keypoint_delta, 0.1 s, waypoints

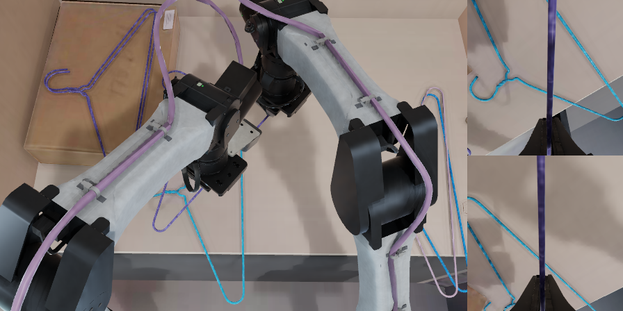R 72 695 374, 0 100 -2, 77 -1 -64, 3. L -37 694 243, -1 100 -1, 77 0 -64, 3. Camera 836, 0 93 38, 100 0 0

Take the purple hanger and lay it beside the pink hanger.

R499500499506500499499500504 L500500500498500503504500497
